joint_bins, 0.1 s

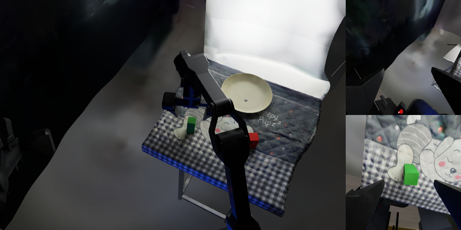R joints 2 128 116 -80 0 26, 428 -238 97, -2 0 -100, -42 -91 1, 86. L joints 0 69 75 -45 1 1, 350 248 299, 78 -1 -63, -2 -100 0, 86. Camera -123 -13 959, 55 -16 -82, -28 -96 0

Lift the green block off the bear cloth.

127 127 123 132 128 130 149 128 128 128 128 128 128 255
